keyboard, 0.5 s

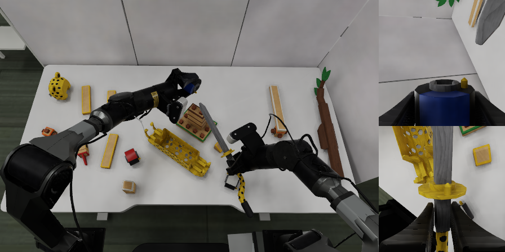R 138 688 219, -42 89 20, 80 25 55, 16. L 15 617 434, 79 31 54, -23 95 -22, 52. Camera 856, 1 90 43, 100 -2 0

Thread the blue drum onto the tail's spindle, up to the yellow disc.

R> r2 s2 x16 L> a4 f26 w1 i7 e13 j5 x40
